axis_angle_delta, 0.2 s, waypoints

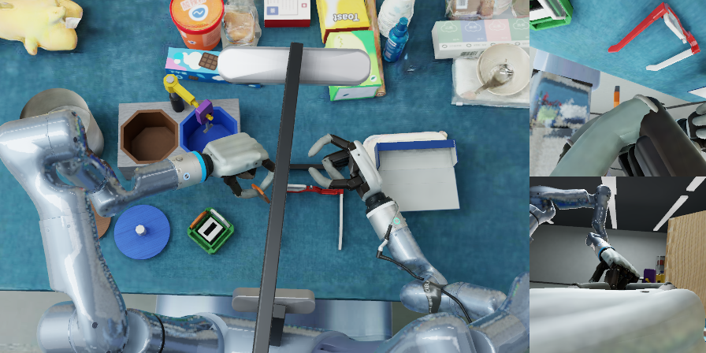R 355 -51 199, -10 94 34, 99 8 8, 21, tips -13 103 113, -28 124 134, -31 81 85, -49 78 81, -63 79 64. L 300 40 158, -56 -53 -64, 68 -73 1, 4, tips 13 102 108, 34 113 130, 29 80 71, 47 78 67, 63 84 55. Camera -44 -4 1356, 30 3 -95, 10 -99 0

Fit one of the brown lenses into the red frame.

right position: 0.0 0.0 0.0; gripper: 2.6; thumb: 0.0 0.0 0.0; index: 0.0 0.0 0.0; middle: 0.0 0.0 0.0; ring: 0.0 0.0 0.0
left position: 1.2 -0.7 0.6; rotation: -0.71 0.27 0.65 15.3; gripper: 0.0; index: 0.0 0.0 0.0; ring: 0.0 0.0 0.0
